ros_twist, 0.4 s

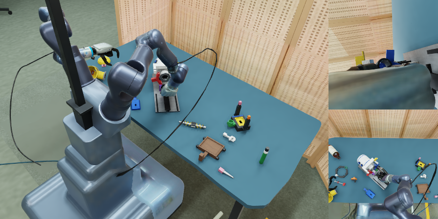R 467 19 104, 88 46 -7, -13 11 -98, 26, tips -10 93 117, -27 116 147, -30 77 98, -43 78 81, -58 81 72. L 339 373 128, 37 -45 -82, 93 13 35, 59, tips -2 83 129, 14 129 150, 17 78 90, 32 83 76, 51 85 69. Camera -399 -758 994, 52 50 -69, 70 -71 1

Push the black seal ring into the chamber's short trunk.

right_twist: {linear: {x: 0.017, y: -0.034, z: -0.029}, angular: {x: 0.05, y: 0.07, z: -0.06}}
right_gripper: {position: 0.019}
right_thumb: {thumb_x: 0.000, thumb_y: 0.000, thumb_z: 0.000}
right_index: {index_x: 0.000, index_y: 0.000, index_z: 0.000}
right_middle: {middle_x: 0.000, middle_y: 0.000, middle_z: 0.000}
right_ring: {ring_x: 0.000, ring_y: 0.000, ring_z: 0.000}
right_little: {little_x: 0.000, little_y: 0.000, little_z: 0.000}
left_twist: {linear: {x: 0.000, y: 0.000, z: 0.000}, angular: {x: 0.00, y: 0.00, z: 0.00}}
left_gripper: {position: 0.060}
left_thumb: {thumb_x: 0.000, thumb_y: 0.000, thumb_z: 0.000}
left_index: {index_x: 0.000, index_y: 0.000, index_z: 0.000}
left_middle: {middle_x: 0.000, middle_y: 0.000, middle_z: 0.000}
left_ring: {ring_x: 0.000, ring_y: 0.000, ring_z: 0.000}
left_little: {little_x: 0.000, little_y: 0.000, little_z: 0.000}
